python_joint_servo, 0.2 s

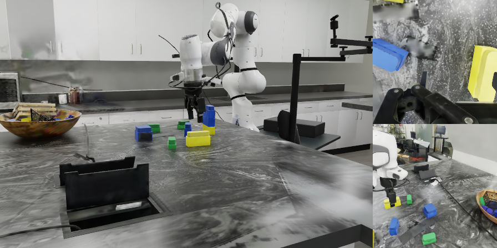R joints 1 6 9 -121 3 123 32, 530 104 88, -8 5 -100, 42 91 1, 88. Camera 1552 961 325, -73 -65 -18, -67 75 1
arm.servo_j([0.009, 0.102, 0.163, -2.118, 0.055, 2.154, 0.552])
arm.gripper.move(0.088)

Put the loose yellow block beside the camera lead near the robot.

arm.servo_j([0.040, 0.187, 0.174, -2.023, 0.033, 2.139, 0.654])
